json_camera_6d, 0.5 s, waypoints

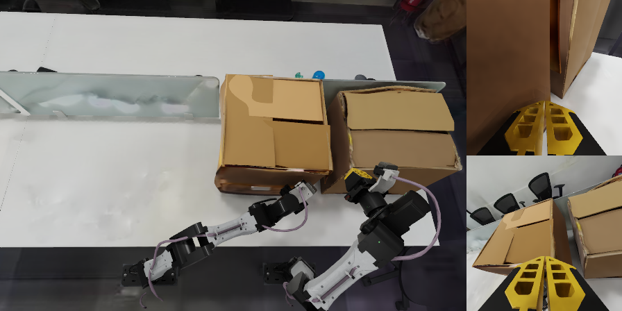R 338 47 798, -18 -71 68, 92 12 37, 0. L 266 122 1045, 73 -41 55, 60 76 -23, 0. Camera 1183, 5 -37 -93
{"right": {"position": [0.338, 0.047, 0.798], "rotation": [0.348, -0.693, -0.632, 0.920, 0.121, 0.374], "gripper": 0.000}, "left": {"position": [0.266, 0.122, 1.045], "rotation": [0.322, -0.503, -0.802, 0.605, 0.761, -0.234], "gripper": 0.000}}

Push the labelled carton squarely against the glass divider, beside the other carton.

{"right": {"position": [0.338, 0.047, 0.798], "rotation": [0.347, -0.692, -0.633, 0.920, 0.121, 0.373], "gripper": 0.000}, "left": {"position": [0.280, 0.113, 1.051], "rotation": [0.299, -0.495, -0.815, 0.631, 0.744, -0.221], "gripper": 0.000}}
